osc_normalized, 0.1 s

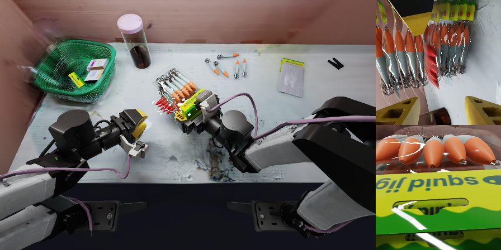R 326 -15 104, 74 65 -15, 66 -75 0, 94. L 267 134 108, 63 -68 -38, -27 27 -92, 42. Camera 51 -5 554, 42 0 -91, 0 -100 0

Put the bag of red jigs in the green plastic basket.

[0.000, 0.000, 0.000, 0.000, 0.000, 0.000, -1.00, 0.000, 0.000, 0.000, 0.000, 0.000, 0.000, 0.13]
